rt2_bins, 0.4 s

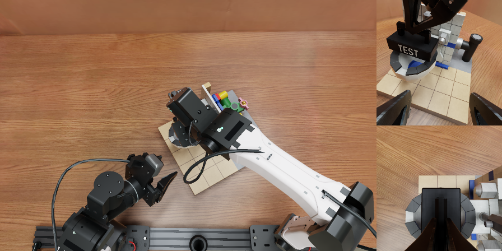R 292 35 207, 44 24 -86, 48 -88 0, 12. L 172 91 202, 60 -69 -40, -71 -69 14, 59. Camera 25 33 888, 36 0 -93, 0 -100 0

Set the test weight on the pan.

0 128 128 119 129 127 130 255 128 128 128 128 128 128 91
